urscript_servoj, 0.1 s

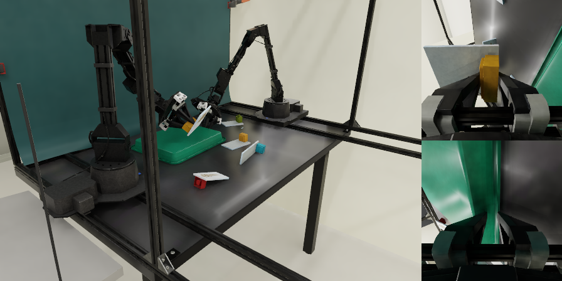R joints -44 16 44 87 37 -34, 163 -113 24, -17 69 -71, -1 -72 -70, 15. L joints 34 5 38 -59 75 -128, 12 139 139, -78 -33 -54, 55 5 -83, 22. Camera -745 899 493, 61 -71 -36, -76 -65 0
servoj([-0.7666, 0.2811, 0.7653, 1.5245, 0.6468, -0.6009]) # right
rq_move(193) # right
servoj([0.5913, 0.0915, 0.6565, -1.0241, 1.3155, -2.2409]) # left
rq_move(163) # left

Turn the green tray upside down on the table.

servoj([-0.7934, 0.2518, 0.7924, 1.5128, 0.6512, -0.6077]) # right
rq_move(170) # right
rq_move(255) # left
